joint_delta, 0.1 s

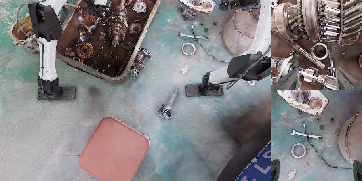R joints -13 78 99 -84 -6 -11, 279 -444 307, 46 1 -89, 1 -100 -1, 98. L joints -22 136 126 -69 25 78, 444 145 98, 1 -46 -89, -98 18 -11, 53. Camera -240 -30 894, 27 0 -96, -2 -100 -1

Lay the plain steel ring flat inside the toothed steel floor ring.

L492548548476503491501
